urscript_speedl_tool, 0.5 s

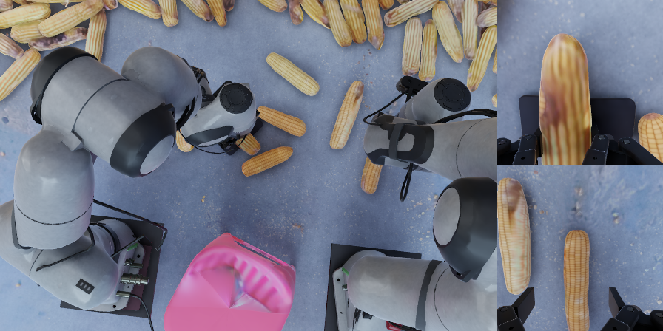R 373 1163 255, 0 100 -1, 94 0 -35, 84. L -27 1281 285, 0 100 0, 69 0 72, 47. Camera 1304, 0 99 15, 100 0 0

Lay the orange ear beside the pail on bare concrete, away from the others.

speedl(in_tool([0.000, 0.000, 0.000, 0.00, 0.00, 0.00]), a=5) # right
rq_move(13) # right
speedl(in_tool([0.023, 0.010, -0.129, 0.01, 0.00, 0.08]), a=5) # left
rq_move(233) # left
